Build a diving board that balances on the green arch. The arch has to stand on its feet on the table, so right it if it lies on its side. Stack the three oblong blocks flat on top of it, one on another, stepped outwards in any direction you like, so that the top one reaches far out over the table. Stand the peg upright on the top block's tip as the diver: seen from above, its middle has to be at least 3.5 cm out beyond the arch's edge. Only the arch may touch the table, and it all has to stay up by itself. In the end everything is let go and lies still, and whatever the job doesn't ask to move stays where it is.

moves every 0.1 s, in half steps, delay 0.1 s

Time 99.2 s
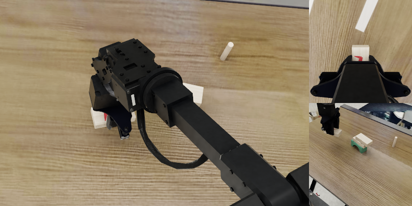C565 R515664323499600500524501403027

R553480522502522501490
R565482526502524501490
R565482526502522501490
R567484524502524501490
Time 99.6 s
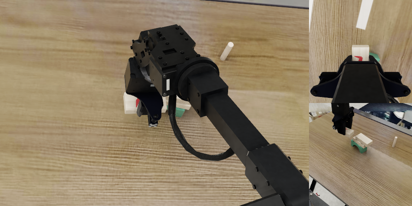C565 R528661327500600501507501400027

R565486523500524500490
R559488521500520500490
R545490516500516500490
R536502509500514500490
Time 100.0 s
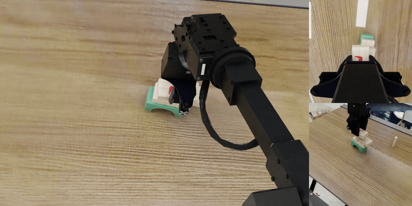C565 R537659330500600501495501400027

R527510507500512500490
R524512508500510500490
R521512505499510502490
R518510503500510500490
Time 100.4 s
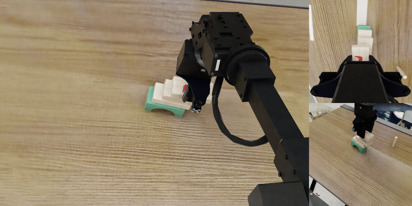C565 R542660331500600500488500401027

R516508505502508501490
R512508504
R509510504
R508512503
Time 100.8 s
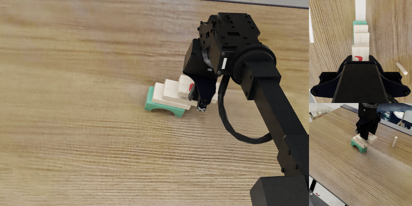C565 R544661332500600502484502401027

R506508502
R504504501
hold
hold
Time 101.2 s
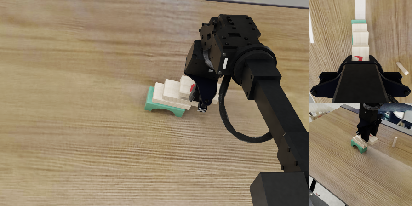C565 R544662333500600502484501401027

R504506501
R507510498
R505508496
R503504500
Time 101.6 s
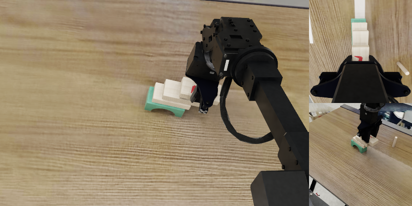C565 R545663332500600502484502401027

hold
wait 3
R500504500
R500506500
R500504500500500500514
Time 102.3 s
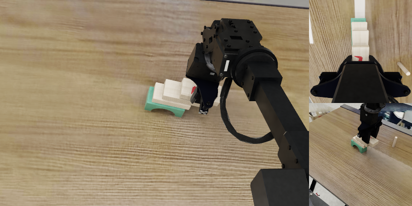C565 R545664333499600502484502401027

R501504498498500499510
R500494503501500498505
R502488504
R504464505502504501500
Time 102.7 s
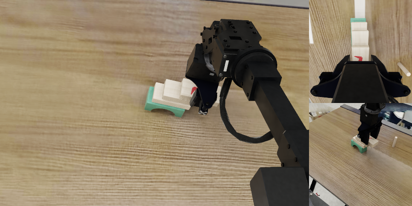C565 R545664333499600502484502401036

R504442505502508501500
R519448529500514500500
R531460552501518498500
R533480546498516499500
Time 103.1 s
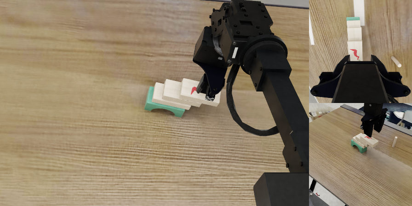C565 R548654338499600504477504403036

R534504545496514499494
R538514553496512499494
R539518551496512499500
R524514528496508499500
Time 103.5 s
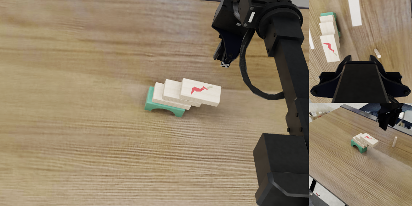C565 R553655348499600504471503404031

R519516521497508500500
R518516523497508500500
R519518521497508500500
R515516516496506499500
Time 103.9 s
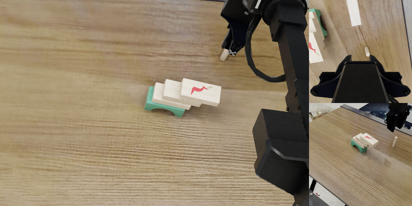C565 R557658353500600503467503406031

R512510514497506500500
R509508512
R508508509
R507506508
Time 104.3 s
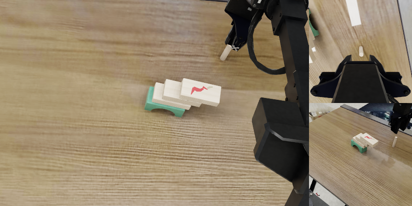C565 R559660356500600503465502406031

R503508502
R501510496497504500500
R501510496
R500504497
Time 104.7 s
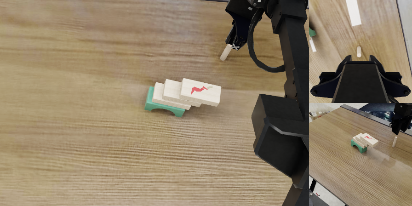C565 R560661357500600502464502407031

hold
hold
hold
R498514499498500499500
R496526499
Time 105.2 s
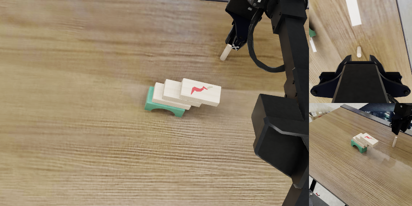C565 R560662357499600502463502407031

R496522499
R497520498
R498520499
R498522499
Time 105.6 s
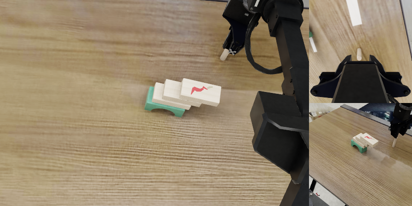C565 R560666357499600502463501407031

R498518499
R500514497
R498514499
R498516499
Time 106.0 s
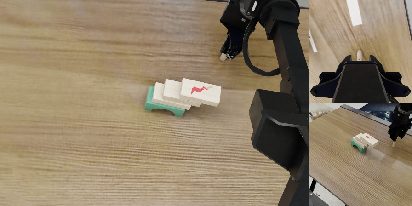C565 R560669357499600501463501407031

R498516499
R498510499498498499469
R498504499498498499469
R498502499498500499483
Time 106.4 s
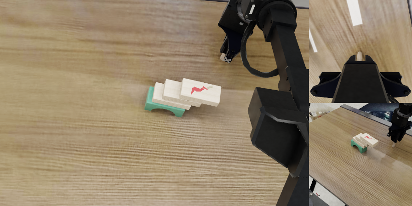C565 R560671357499600501463501407012

R498500499500500497493
R498500499500498497493
R498500499500498500493
hold
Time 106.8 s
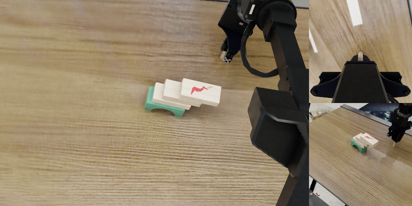C565 R560671357500600501462501407008

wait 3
R498472486500506500493
R495444474500514500493
R488432452500524500493
R485418439503532500493
R483416433503534500493
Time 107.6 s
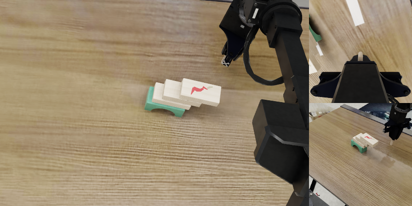C565 R558664350499600500450500413008

R484418434504534498493
R483422435504532498493
R483426438504530498493
R490464463503520500493
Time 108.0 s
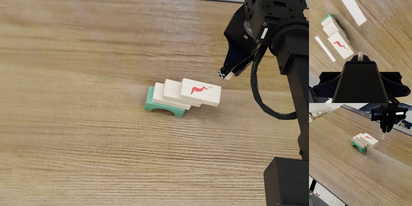C565 R555650336500600500430500429008

R496498485503512500493
R499514494500510500493
R498514496500508500493
R498512499503506500493
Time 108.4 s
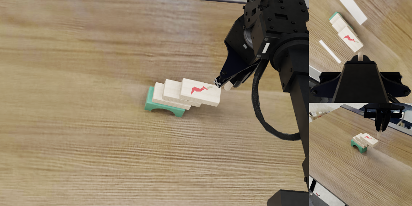C565 R553649332500600500424500435008

R498512499503506500493
R500508500
R500508500
R497510500
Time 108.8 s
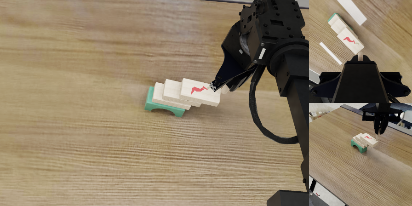C565 R553651331500600501422500438008

R499508502
hold
hold
hold
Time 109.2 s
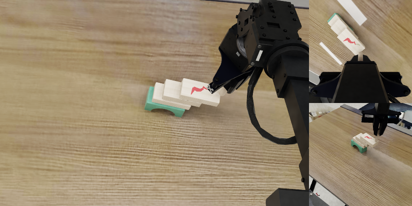C565 R553652331500600500422500438008

hold
R498500503
R496502502
R495504504
R496502505
R499504502
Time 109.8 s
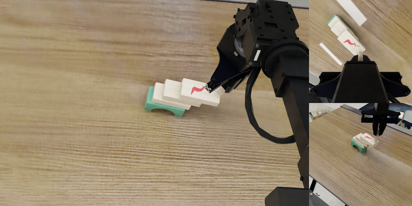C565 R552653332500600500421500438008

R500504500
hold
hold
hold
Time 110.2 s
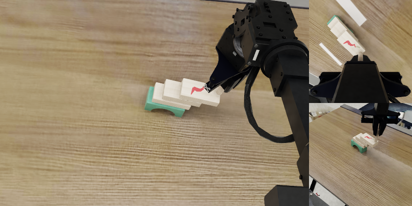C565 R552653332500600501421501438008

hold
hold
hold
R498502499
R498504499
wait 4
R502500501500500500515
R500500500500500500515
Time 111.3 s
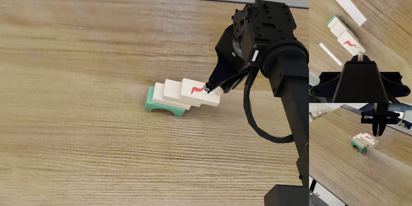C565 R552654332500600501421501438011

R500500500500500500510
hold
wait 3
R499472502500500500509
R500446503503500500509
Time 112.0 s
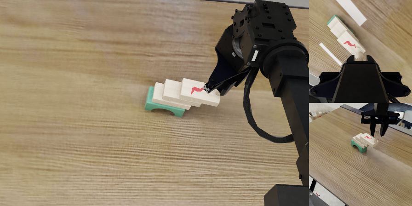C565 R552654332500600501421500438023

R503424502503502500505
R506410502
R506442502
R504476501
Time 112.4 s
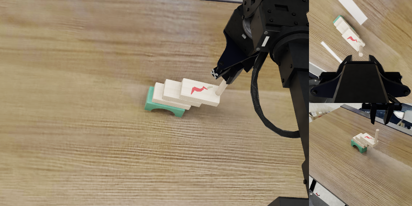C565 R552642332500600500421500438029

R504492498
R504492498
R501492498
R501492498
R503494500
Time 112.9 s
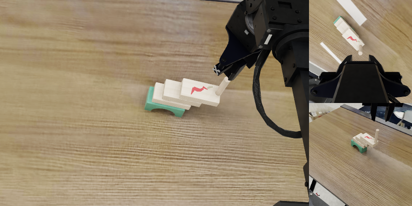C565 R552641332500600500421500438029

R503496500
hold
hold
hold
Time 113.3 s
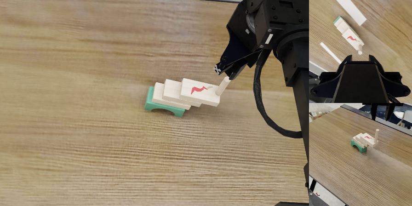C565 R552641332500600501421501438029

hold
hold
hold
hold
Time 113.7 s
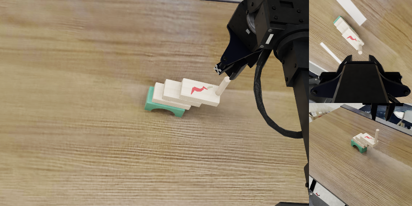C565 R552641332500600501421501438029

hold
hold
hold
hold
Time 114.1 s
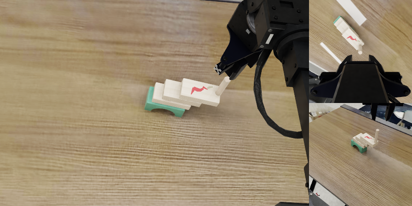C565 R552641332500600501421501438029

hold
hold
hold
hold
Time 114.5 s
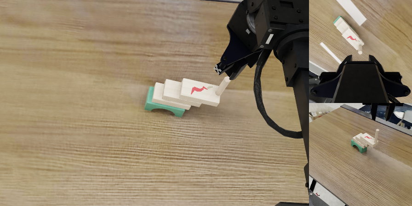C565 R552641332500600501421501438029

done
